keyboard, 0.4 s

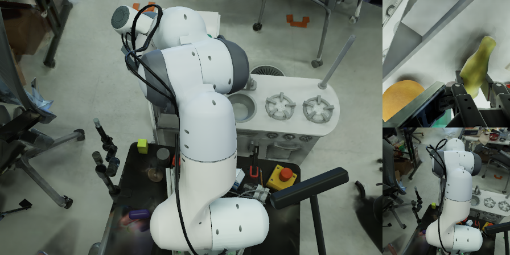R -70 1085 864, 38 87 32, -64 0 77, 27. Camera 1106, 0 89 46, 100 0 0

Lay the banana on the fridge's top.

> x27
